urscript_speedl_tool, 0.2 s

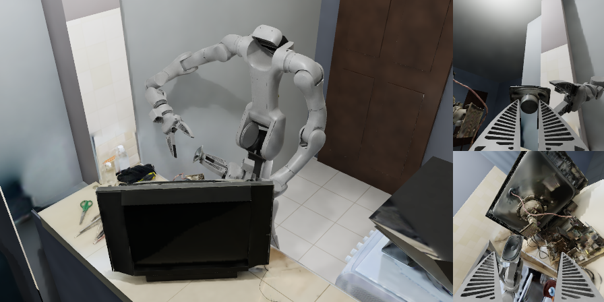R -190 1072 1605, 45 31 -84, -61 79 -4, 119. L -95 1093 1536, -88 -47 6, 10 -5 99, 33. Camera 1347, 0 56 83, 100 0 0

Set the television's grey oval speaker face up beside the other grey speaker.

speedl(in_tool([0.000, 0.000, 0.000, 0.00, 0.00, 0.00]), a=5) # right
rq_move(2) # right
speedl(in_tool([-0.063, 0.064, 0.046, -0.32, -0.20, 0.27]), a=5) # left
rq_move(207) # left
